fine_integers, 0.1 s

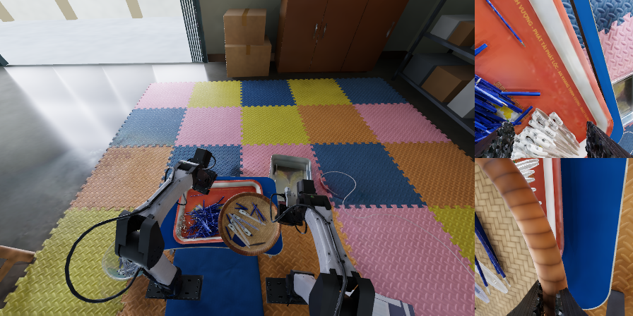R 233 -177 125, 17 41 -90, -1 -91 -42, 9. L 379 120 145, 34 -13 -93, 84 -41 36, 51. Camera -51 -34 862, 63 4 -77, 3 -100 -2
23334,-17688,12464,-27022,671,-2321,873,37854,11987,14527,23936,15080,3202,5060

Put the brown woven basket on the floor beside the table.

23334,-17701,12468,-27020,665,-2312,0,32444,11405,14349,26107,10142,3495,5168
